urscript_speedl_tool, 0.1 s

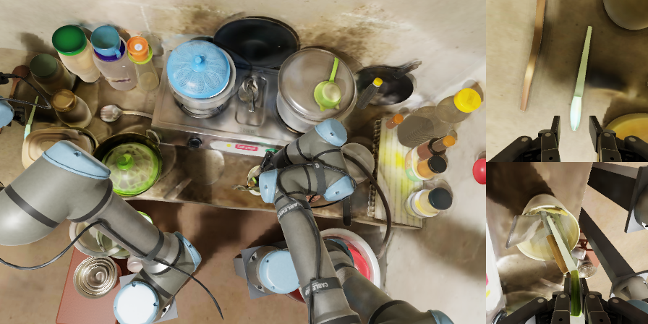R 163 1023 234, -46 86 -24, 11 -21 -97, 13. L -631 1126 436, 1 100 0, 100 -1 9, 38. Camera 1203, 11 96 27, 99 -11 0

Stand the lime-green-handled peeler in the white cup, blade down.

speedl(in_tool([0.023, -0.011, 0.016, 0.00, 0.00, 0.00]), a=5) # right
rq_move(255) # right
speedl(in_tool([0.000, 0.000, 0.000, 0.00, 0.00, 0.00]), a=5) # left
rq_move(145) # left
